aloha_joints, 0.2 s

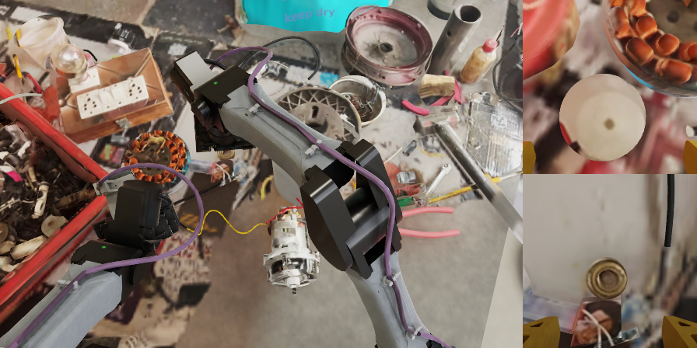R joints 37 130 114 -59 9 33, 421 52 80, 30 4 -95, 5 -100 -3, 54. L joints -15 69 26 -12 -23 -29, 282 220 53, 61 24 -75, 36 -93 0, 81. Camera -5 -9 784, 44 -1 -90, -5 -100 -2
[-0.271, 1.203, 0.456, -0.217, -0.400, -0.515, 0.87, 0.640, 2.270, 1.998, -1.025, 0.154, 0.574, 0.58]

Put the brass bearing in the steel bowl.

[-0.271, 1.207, 0.450, -0.201, -0.423, -0.525, 0.86, 0.633, 2.303, 1.987, -0.998, 0.143, 0.554, 0.57]
